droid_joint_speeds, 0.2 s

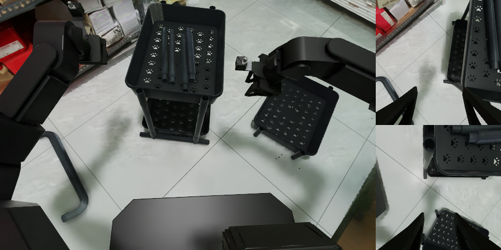R joints -87 43 86 -97 -77 27 67, 467 -137 498, 23 28 -93, 97 -17 19, 42. L joints 66 -48 -53 91 63 32 -79, 569 318 522, 53 -2 -85, -2 -100 1, 63. Camera 131 85 951, 43 -6 -90, -6 -100 4

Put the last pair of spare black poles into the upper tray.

[0.00, 0.00, 0.00, 0.00, 0.00, 0.00, 0.00, 0.58, 0.01, -0.01, -0.01, 0.00, 0.01, 0.00, 0.00, 0.36]
